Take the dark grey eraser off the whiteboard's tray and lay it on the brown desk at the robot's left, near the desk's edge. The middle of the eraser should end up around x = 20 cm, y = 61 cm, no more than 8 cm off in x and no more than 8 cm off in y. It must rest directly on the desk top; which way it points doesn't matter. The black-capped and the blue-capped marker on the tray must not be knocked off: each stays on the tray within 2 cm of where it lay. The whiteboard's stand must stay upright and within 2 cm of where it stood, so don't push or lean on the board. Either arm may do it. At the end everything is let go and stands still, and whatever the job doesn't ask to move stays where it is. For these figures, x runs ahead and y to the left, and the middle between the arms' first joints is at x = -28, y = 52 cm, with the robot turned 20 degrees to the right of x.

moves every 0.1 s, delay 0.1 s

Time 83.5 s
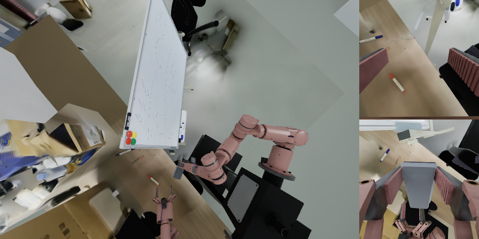C583 R504700202460591491588536468045e575657251 L478715168489577562599510505082e473705085

L557452534509533515500e490461516
L535472517505519509500e495476509
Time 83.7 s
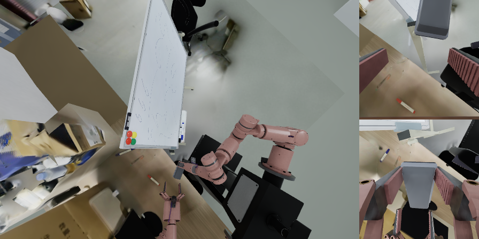C583 R504700202460591491588536468045e575657251 L492702178499571570594524477082e470696090

L512489505502506503500e498491503
L502498500
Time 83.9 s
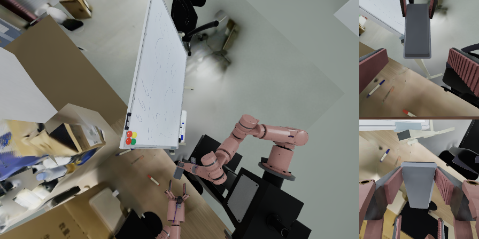C583 R504700202460591491588536468045e575657251 L498697181503569572590529468082e469691091

hold
hold
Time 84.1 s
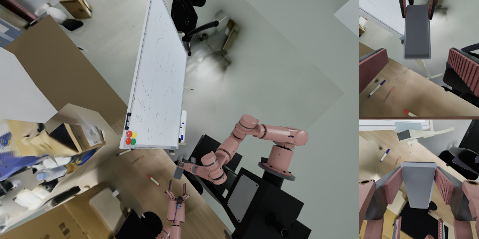C583 R504700202460591491588536468045e575657251 L498697181503569572590529468082e469691091

hold
L500502504500500500494
L501503507500500500494
L501504507499500500495
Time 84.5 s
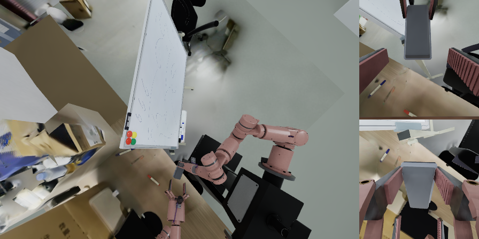C583 R504700202460591491588536468045e575657251 L498698182503569572590530468077e470691092

L501504506
L501503506
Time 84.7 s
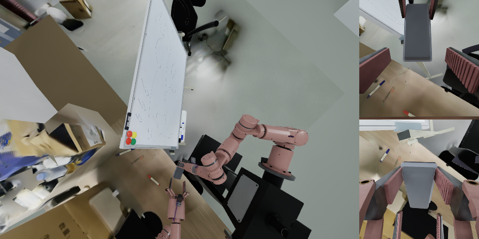C583 R504700202460591491588536468045e575657251 L498699183503570572590529468076e470691093

L501503505
L501503504
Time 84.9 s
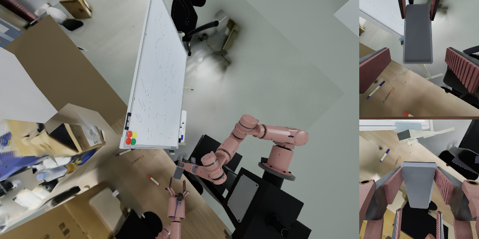C583 R504700202460591491588536468045e575657251 L498699185503570572590529468076e470692094

L501502504
L501502503500500500494
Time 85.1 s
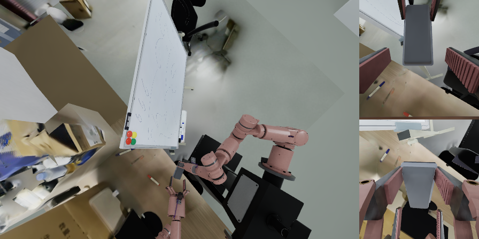C583 R504700202460591491588536468045e575657251 L498700186503570572590529468076e471692094

L500502503500500500494
L500502503500500500495
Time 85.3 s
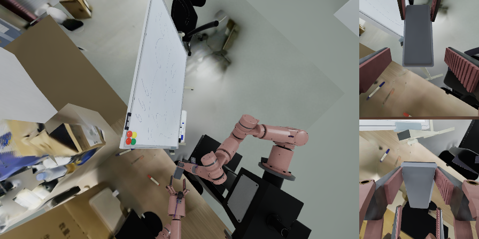C583 R504700202460591491588536468045e575657251 L498700186503570572590529468073e471692095

L501502503
L501501503
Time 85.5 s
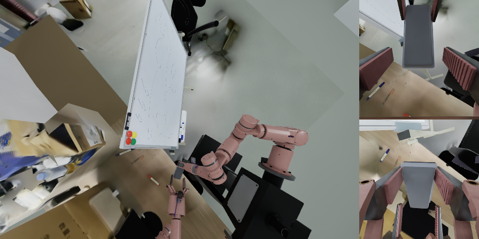C583 R504700202460591491588536468045e575657251 L498700187503569572590529468071e471692095

L500501502
L500501502
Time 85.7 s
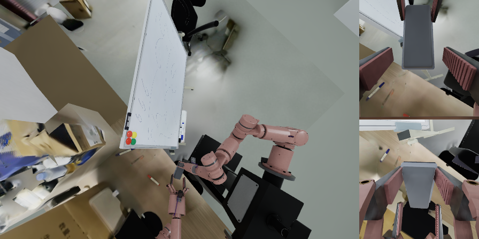C583 R504700202460591491588536468045e575657251 L498701187503569572590529468071e471693095

L501501502e504503506
L501502502e504504507
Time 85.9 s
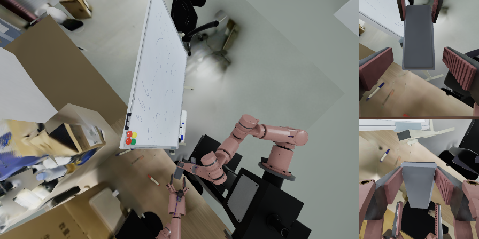C583 R504700202460591491588536468045e575657251 L499701188503569572590529468071e471693096

L501502502
L500501502
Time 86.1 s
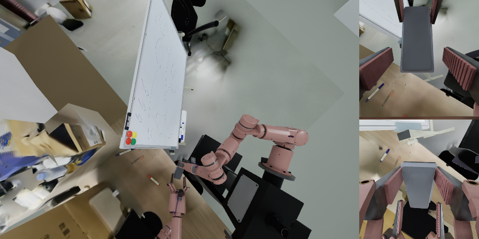C583 R504700202460591491588536468045e575657251 L499701188503569572590529468071e472694097

L500501502499500501500
L500501502
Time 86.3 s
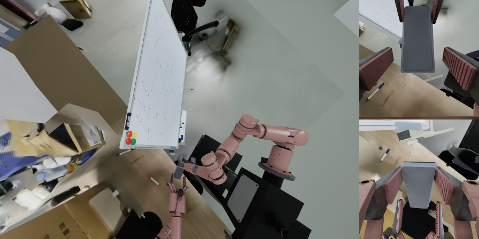C583 R504700202460591491588536468045e575657251 L499702189503570572590529468071e472694097

L501501502
L501501502
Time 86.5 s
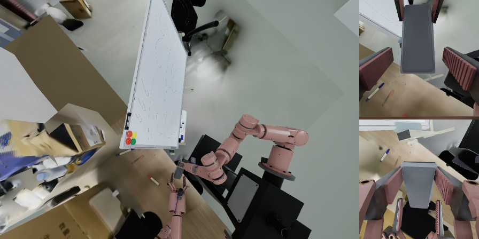C583 R504700202460591491588536468045e575657251 L499702189503570571590529468071e472694098

hold
L500500501500500500463
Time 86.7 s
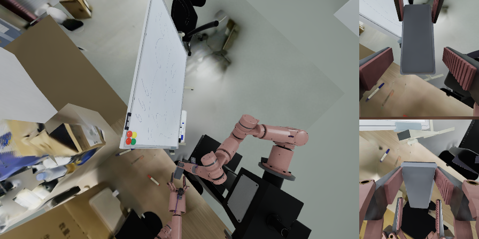C583 R504700202460591491588536468045e575657251 L499702189502570571590529468071e472694098

L500500501500500500463
L500500500500500500474
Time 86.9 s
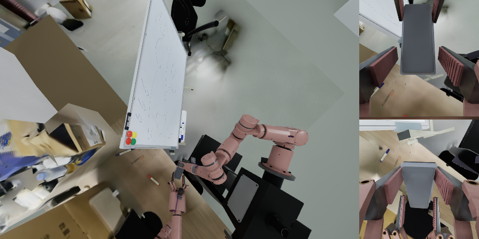C583 R504700203460591491588536468045e575657251 L499702189502570571590529468053e472694098

L500500500500501500489
L500500500500500500489
